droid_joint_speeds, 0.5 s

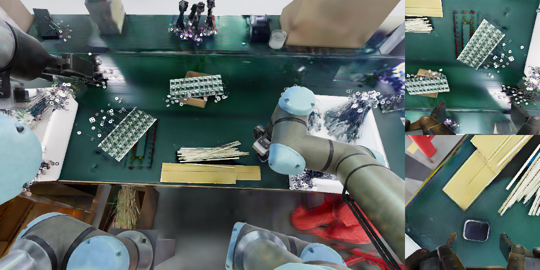R joints 76 -97 141 -134 -91 35, 351 -203 56, 1 -1 -100, 74 67 0, 62. L joints 72 -126 113 -103 -82 -16, 373 310 414, 46 1 -89, -1 100 0, 87. Camera 63 2 761, 44 3 -90, 3 -100 -2

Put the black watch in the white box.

[0.00, 0.16, 0.06, -0.21, 0.00, 0.01, 0.29, 0.00, 0.00, 0.00, 0.00, 0.00, 0.00, 0.00]
